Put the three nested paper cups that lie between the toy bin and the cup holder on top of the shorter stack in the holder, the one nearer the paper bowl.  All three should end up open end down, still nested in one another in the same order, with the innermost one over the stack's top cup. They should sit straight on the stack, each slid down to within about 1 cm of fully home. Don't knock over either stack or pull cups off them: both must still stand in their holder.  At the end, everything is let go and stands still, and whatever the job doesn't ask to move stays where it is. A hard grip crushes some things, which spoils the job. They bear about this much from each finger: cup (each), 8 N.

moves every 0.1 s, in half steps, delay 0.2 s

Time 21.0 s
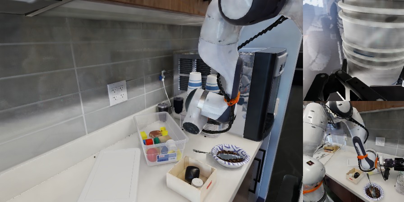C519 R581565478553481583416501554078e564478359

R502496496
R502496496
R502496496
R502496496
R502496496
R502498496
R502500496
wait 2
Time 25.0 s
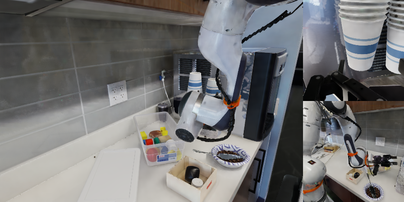C519 R569562460550483585414500550086e566471351

R505494486500508498500
R511494489500510498500
R514494491500510498500
R514496491500510498500
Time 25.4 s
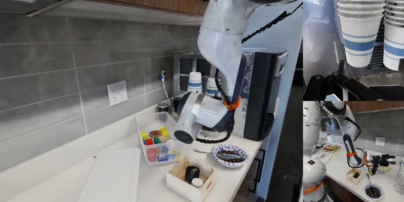C519 R567562458549482585413500550086e566471350

R510498495500508500500
R506498498
hold
hold
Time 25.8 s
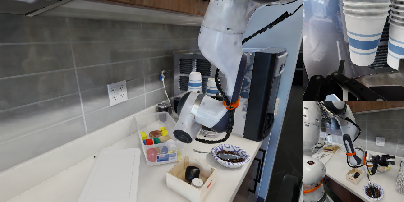C519 R569562457552482584415501553086e567471351

R496500504
R496500504
R496502504
R498502502
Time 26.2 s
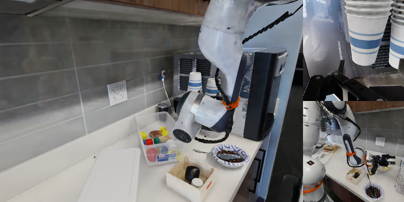C519 R569561457553482583416501554086e567471351

R498504502
R498504500
R498504500
R498504500
R498504502
R500504502
R500504502
R500504502
R500504502
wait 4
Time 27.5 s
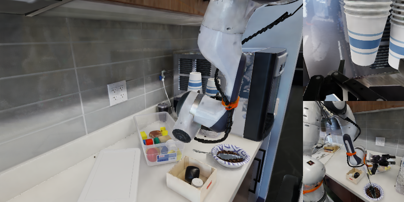C519 R569561457553482583416501554086e567471351

hold
hold
hold
hold
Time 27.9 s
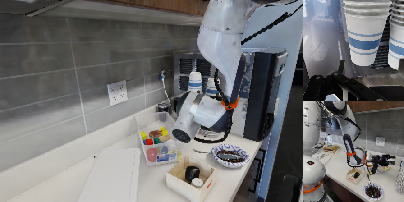C519 R569562458553482583416501554086e567471351

hold
hold
hold
hold
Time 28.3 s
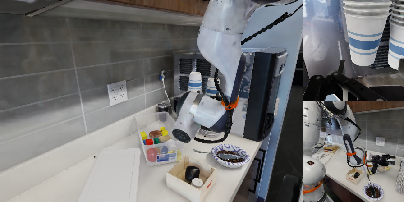C519 R569562458553482583416501554086e567471351

hold
hold
hold
hold
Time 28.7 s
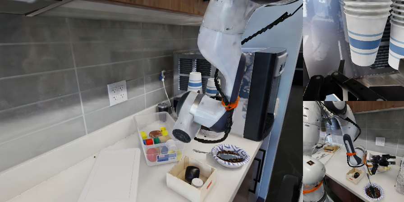C519 R569562458553482583416501554086e567471351

done
